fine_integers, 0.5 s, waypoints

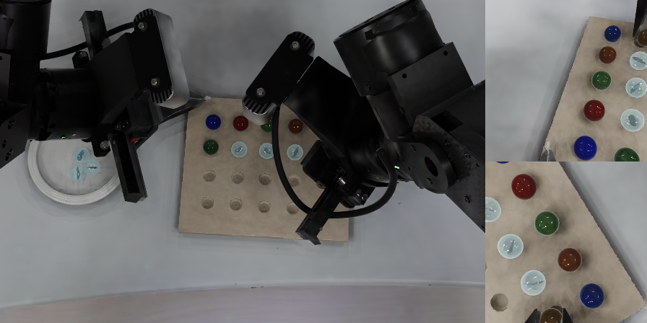R 377 -64 24, 25 34 -91, 80 -60 0, 13. L 431 51 17, 21 -82 -53, -97 -24 -2, 0. Camera 162 6 691, 30 0 -95, -3 -100 -1
37730,-6435,2362,-25846,-12988,-5612,1311,43137,5120,1685,18277,-14471,10258,0

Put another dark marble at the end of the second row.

37884,-6455,2342,-25846,-13023,-5755,2811,43022,5211,1401,18442,-14438,10076,0
